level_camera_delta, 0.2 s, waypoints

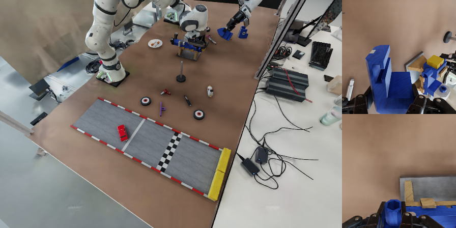R 216 754 1130, 12 96 24, -90 0 43, 29. L 447 714 1315, -67 68 -28, -43 -67 -61, 61. Camera 869, -1 83 56, 100 2 0

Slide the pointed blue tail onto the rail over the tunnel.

R498503504500499501471 L492505502516479517461
